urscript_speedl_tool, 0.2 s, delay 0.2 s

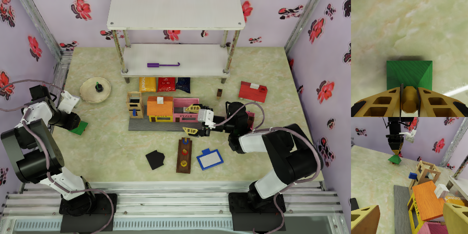R 46 789 434, -97 9 20, 16 -36 92, 60. L -410 883 477, 13 93 35, 93 0 -36, 15. Camera 952, 0 87 49, 100 0 0

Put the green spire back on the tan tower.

speedl(in_tool([0.000, 0.000, 0.000, 0.00, 0.00, 0.00]), a=5) # right
rq_move(91) # right
speedl(in_tool([0.174, 0.139, -0.100, -0.10, 0.01, 0.32]), a=5) # left
rq_move(255) # left
